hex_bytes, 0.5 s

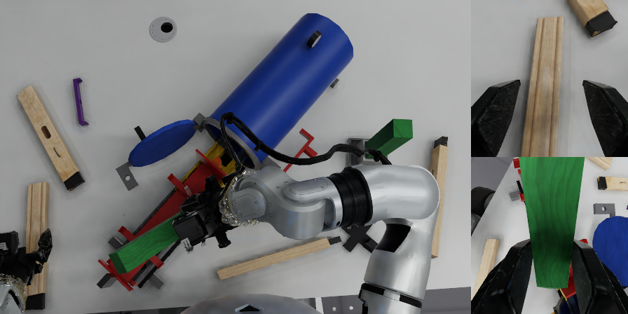R -67 645 55, -59 80 -9, -45 -24 86, 30. L -369 788 38, -9 70 71, 99 0 13, 54. Camera 839, 0 97 23, 100 0 0

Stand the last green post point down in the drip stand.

7D489D6724E7A7DA25D0B800800800800800800536
